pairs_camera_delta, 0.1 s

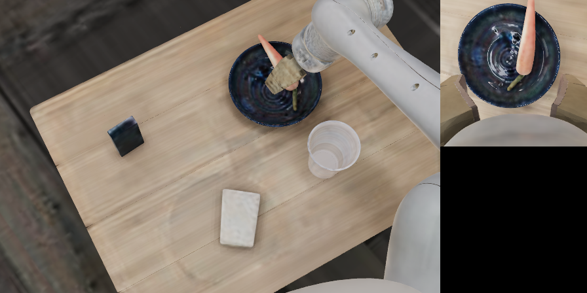R 149 -154 1233, -23 23 95, 75 -58 32, 105. Camera 1238, 0 -31 -95

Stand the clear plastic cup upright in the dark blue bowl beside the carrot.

position x=+30 y=+60 z=-54 rotation rx=-2.1 ry=+4.8 rz=-3.2 grip=+1
